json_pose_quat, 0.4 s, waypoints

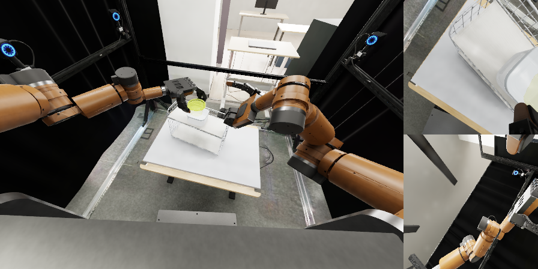R 657 -99 461, 47 80 37, 9 -46 88, 150, tips -95 -45 167, -184 -205 112, -161 -230 106, -37 -90 43, -19 -109 36. L 742 60 315, -15 -20 -97, 91 -40 -6, 81, tips -90 65 156, -136 161 141, -99 169 151, -37 90 43, -18 109 35. Base. Head 0 50. Camera 96 -4 835, 64 0 -77, 4 -100 3
{"right": {"position": [0.657, -0.099, 0.461], "rotation": [0.089, 0.233, 0.512, 0.822], "gripper": 0.150, "thumb": [-0.095, -0.045, 0.167], "index": [-0.184, -0.205, 0.112], "middle": [-0.161, -0.230, 0.106], "ring": [-0.037, -0.090, 0.043], "little": [-0.019, -0.109, 0.036]}, "left": {"position": [0.742, 0.060, 0.315], "rotation": [0.041, 0.828, 0.547, -0.121], "gripper": 0.081, "thumb": [-0.090, 0.065, 0.156], "index": [-0.136, 0.161, 0.141], "middle": [-0.099, 0.169, 0.151], "ring": [-0.037, 0.090, 0.043], "little": [-0.018, 0.109, 0.035]}, "base": [0.000, 0.000, 0.000], "head": [0.000, 0.870]}

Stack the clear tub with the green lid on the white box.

{"right": {"position": [0.657, -0.100, 0.461], "middle": [-0.162, -0.230, 0.105]}, "left": {"position": [0.755, 0.056, 0.307], "rotation": [0.041, 0.827, 0.547, -0.123], "gripper": 0.080, "index": [-0.136, 0.160, 0.141], "little": [-0.019, 0.109, 0.034]}, "base": [0.000, 0.000, -0.001]}
